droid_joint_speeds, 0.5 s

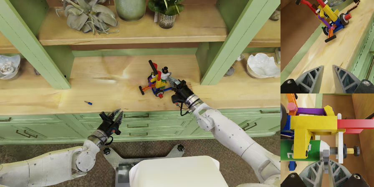R joints -74 -40 44 -87 -42 -4 -21, 581 -141 107, 85 53 0, 0 1 100, 8. L joints 19 -16 44 -118 -16 -6 43, 413 148 52, 83 -49 -26, -52 -51 -69, 15. Camera 85 53 809, 50 -2 -87, -5 -100 0

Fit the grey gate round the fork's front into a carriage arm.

[0.00, -0.04, -0.02, 0.06, -0.03, -0.01, -0.04, 1.00, 0.00, 0.00, 0.00, 0.00, 0.00, 0.00, 0.00, 0.82]
